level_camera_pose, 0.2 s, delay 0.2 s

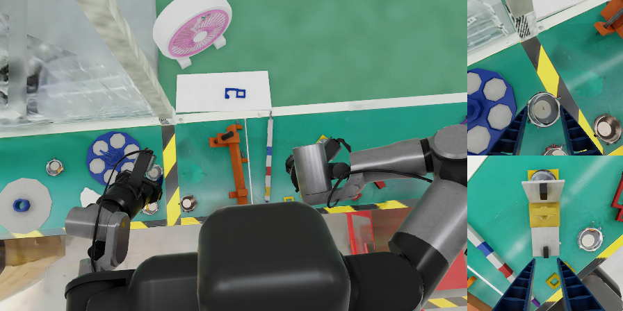R 192 1073 126, 11 98 13, 77 0 -63, 30. L -224 1082 131, 22 83 52, 93 -1 -38, 44. Camera 1147, 0 99 17, 100 0 0
R548768281511598513577500437030 L444771283522583552593499462044

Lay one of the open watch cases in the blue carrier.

L423775286505589545599500488000
